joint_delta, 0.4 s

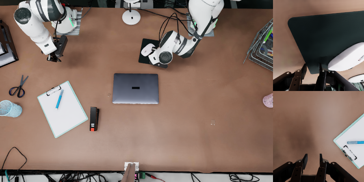R joints 10 -20 3 -161 1 140 -66, 351 -447 154, -1 0 -100, 98 -19 -1, 37. L joints -25 27 -19 -131 -18 124 -15, 201 201 17, -63 7 -78, -22 -97 9, 37. Camera 858 28 1039, -31 0 -95, -1 100 0

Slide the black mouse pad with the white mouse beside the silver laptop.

R500500500500500500500501 L489527489526472515481501
